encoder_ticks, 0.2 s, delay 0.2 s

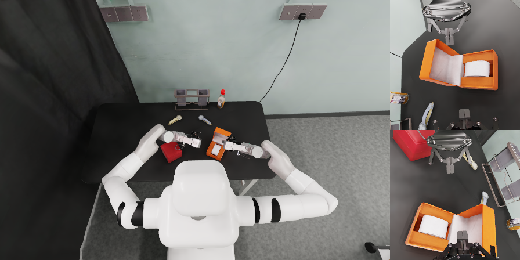R joints 19 73 -41 -114 16 8 24, 428 -178 140, 54 61 -58, 82 -22 53, 0. L joints -44 34 57 -91 5 6 -50, 454 -32 126, 20 -75 -63, -82 23 -53, 0. Camera -111 23 1227, 50 -2 -87, -3 -100 1
2266,2876,1579,753,2234,2133,2327,0,1543,2438,2702,1013,2107,2112,1475,0

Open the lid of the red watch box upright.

2287,2834,1558,769,2173,2087,2354,0,1638,2574,2663,855,2110,2169,1562,0
